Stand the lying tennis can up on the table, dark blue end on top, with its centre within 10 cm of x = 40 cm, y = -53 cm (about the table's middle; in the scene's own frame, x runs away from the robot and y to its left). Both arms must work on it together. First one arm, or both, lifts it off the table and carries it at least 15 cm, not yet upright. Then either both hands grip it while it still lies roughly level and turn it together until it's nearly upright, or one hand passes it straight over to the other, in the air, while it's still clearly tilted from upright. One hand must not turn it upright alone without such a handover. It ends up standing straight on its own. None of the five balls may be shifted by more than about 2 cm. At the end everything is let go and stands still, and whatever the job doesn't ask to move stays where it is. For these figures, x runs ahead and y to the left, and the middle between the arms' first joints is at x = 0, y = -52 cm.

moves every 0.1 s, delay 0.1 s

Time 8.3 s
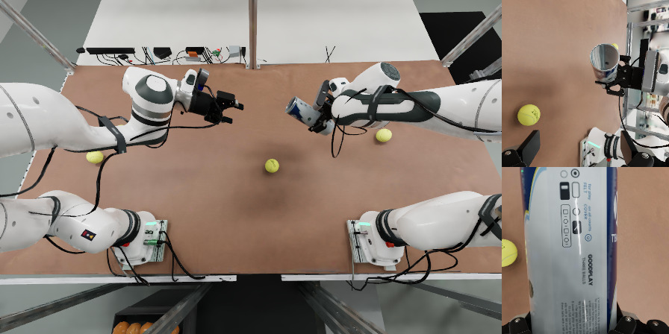C570 R562687370465593512531500595076e628563272 L493652355587549501549413502089e380563268

R470489488501481505490 L536510499501500496500
R474492492500483505490 L533509501502500497500
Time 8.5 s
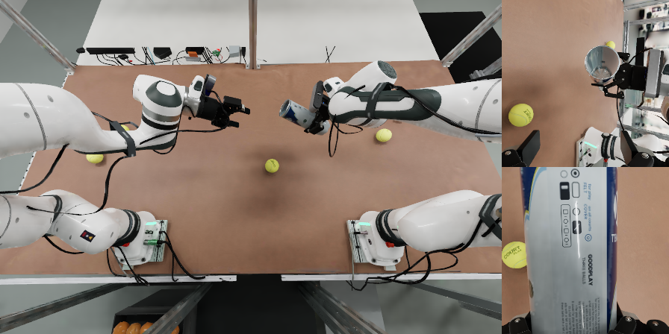C570 R556684367461592509520500598076e628563272 L498654353588548501548412502089e382563271

R477496494500485504490 L529507504502500498500
R477497495500485504490 L528507503
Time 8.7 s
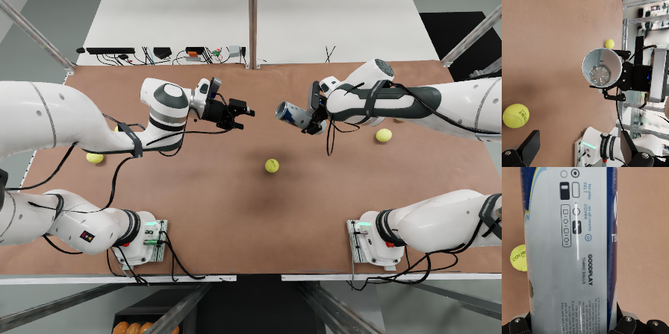C570 R553684366459591506513500599076e627563273 L501656353588547500547412502089e384564274

R479498496500487504490 L527506502
R485498497499491503490 L521504503
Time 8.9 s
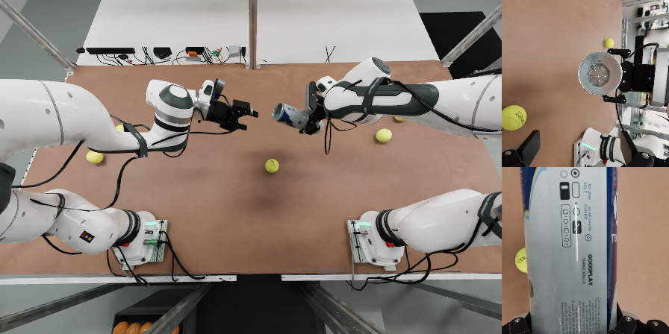C570 R551683366458591504508499600076e627563274 L504657353588547500547412502089e385564275

R488498498499493503490 L519503503
R489498498499495502490 L516502504
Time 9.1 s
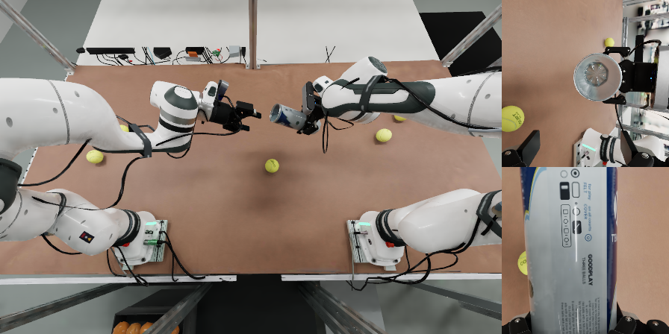C570 R548684366457590502504500600076e626563276 L506658352588547500547412502089e386565277

R489497497500496502490 L516502504
R489497497500496502490 L516502503
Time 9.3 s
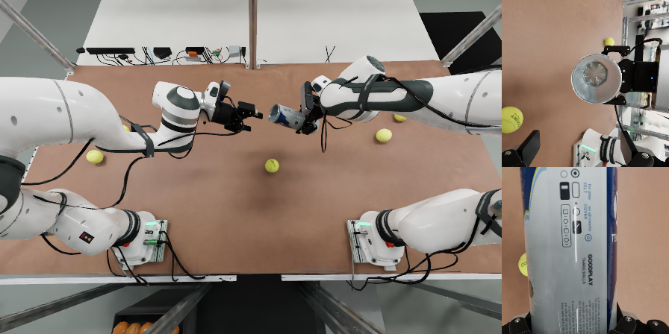C570 R546683366456590501502500600076e625564277 L508659352588547500547412502089e387565278

R489498497500496502490 L517502503
R489498497500496502490 L517502503
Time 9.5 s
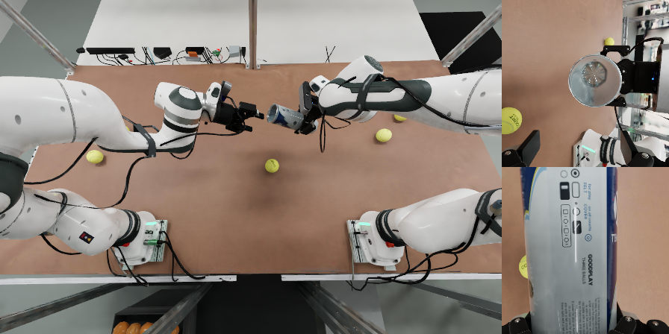C570 R545683366456590501502500600076e625564277 L509659352588547500547412502089e388566279

R492498497500496502490 L514501503
R494498497499497502490 L512500503
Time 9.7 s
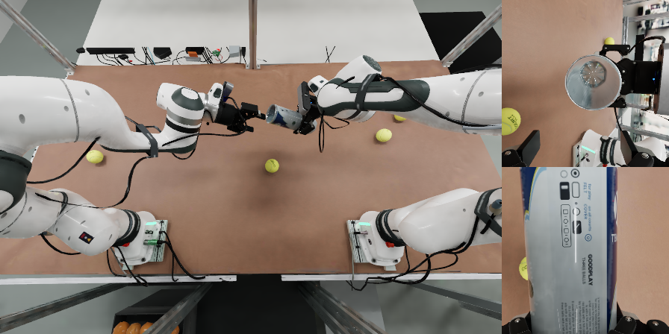C570 R544683366456590501501500600076e624564278 L510660352588547500547412502089e388566279

R496498497 L509499504
R498498497 L508498503
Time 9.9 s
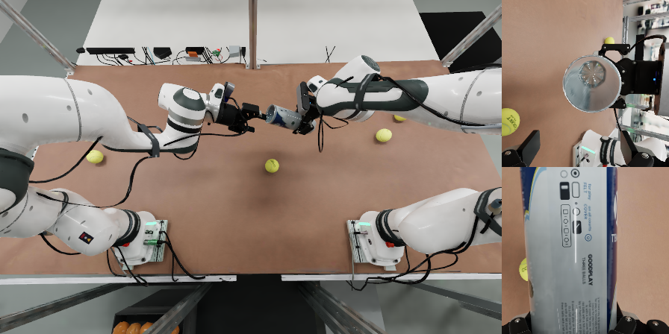C570 R543683366456590500500500600076e624564278 L511660352588547500547412502089e389566280

R498497498 L507498503
R499497497 L507498503
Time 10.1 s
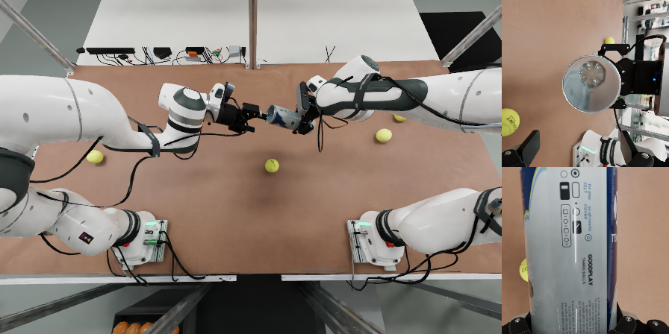C570 R543683366456590500500500600076e624564278 L511660353588547500547412502089e389566280

R499497498 L506499502
R500498499 L505500502
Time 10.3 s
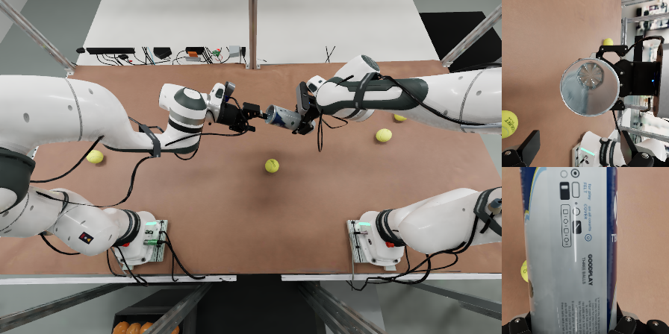C570 R543683365455589499499500600076e624564278 L512660353589546501546411501089e389566280

L503500501
R502499500
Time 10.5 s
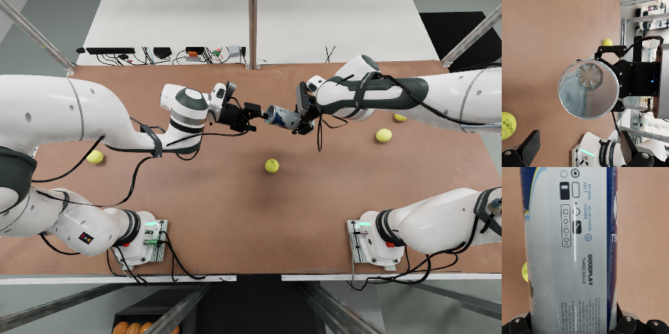C570 R542683365455589499498500600076e624564278 L513660353589546501546411501089e390566281

R502499500
R502499500
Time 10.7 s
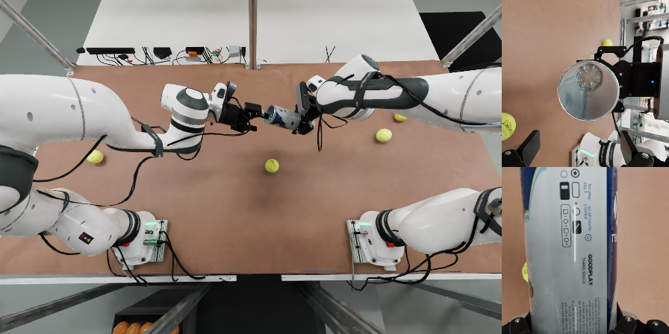C570 R542683365455589499498501600076e624564278 L513660353589546501546411501089e390567281

hold
hold
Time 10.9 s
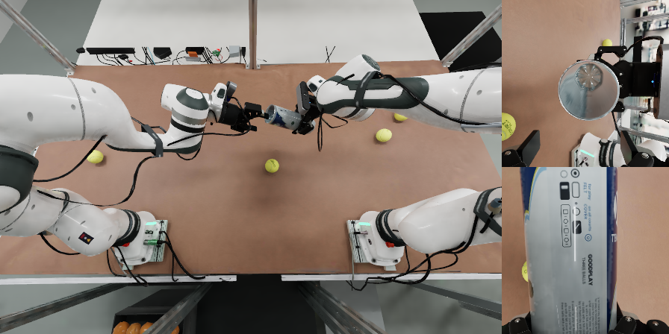C570 R543683365455589499498501600076e624564278 L513660353589546501546411501089e390567281

hold
hold
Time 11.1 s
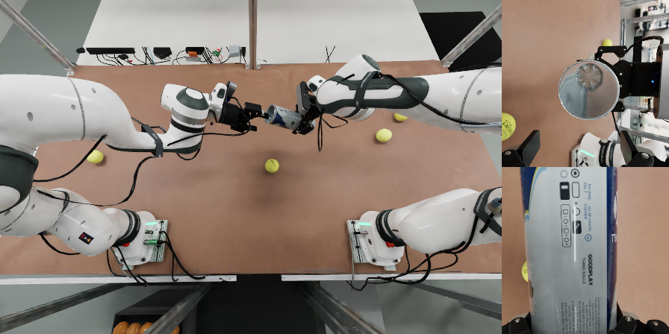C570 R543683365455589499498501600076e624564278 L513660353589546501546411501089e390567281

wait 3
L509502502
L519504505500500499500
L529507512
L537512519
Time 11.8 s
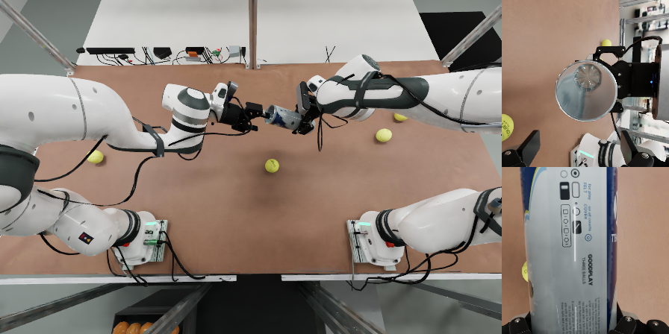C570 R543683365455589499498501600076e624564278 L516659354589546502546411501089e391567283

L535514527
L530515533
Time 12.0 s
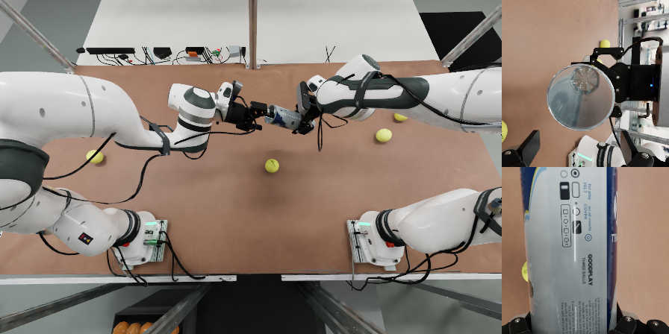C570 R543683365454589499498500600076e624564278 L520660356589545502545411501089e394569286

L521513531
L514510527
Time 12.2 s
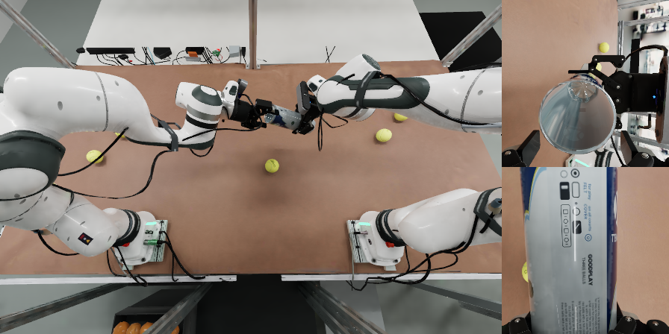C570 R543683365454589499498500600076e624564278 L523662359590545502545410502089e396571290

L507506518
L503504511
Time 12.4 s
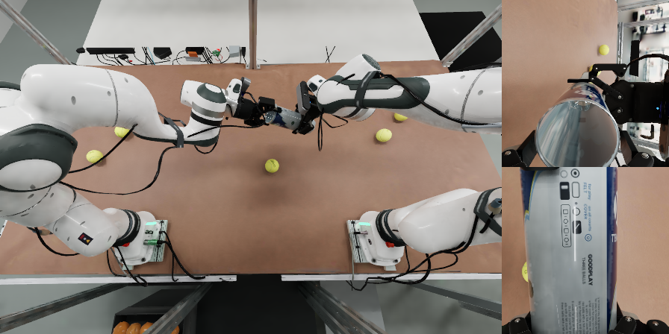C570 R543683365454589499498500600076e624564278 L526663363590544502544410502089e399573293

L500502506
L499502504
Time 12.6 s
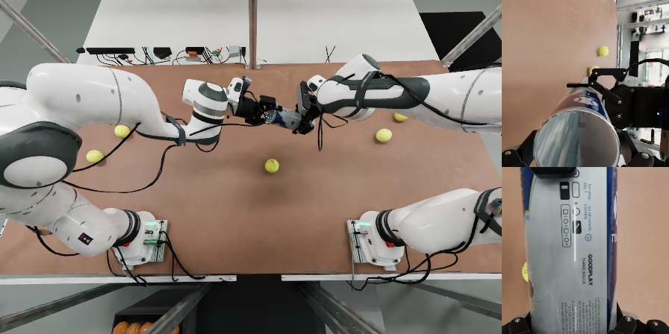C570 R543683365454589499498500600076e624564278 L527663364590544503544410502089e399574294

L498502503
L498503503
